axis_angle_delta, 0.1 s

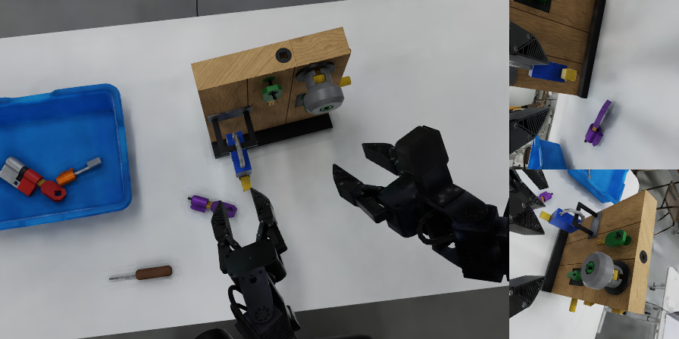R 425 -130 277, 58 39 -72, 48 -87 -8, 49. L 414 44 115, 85 12 -51, -23 96 -17, 53. Camera 233 38 1178, 22 -2 -98, -11 -99 0

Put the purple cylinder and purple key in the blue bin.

right position: -0.2 -2.0 0.2; rotation: -0.85 -0.07 -0.52 0.6; gripper: 5.0
left position: -0.4 0.9 0.0; rotation: -0.71 0.68 0.20 6.8; gripper: 5.1
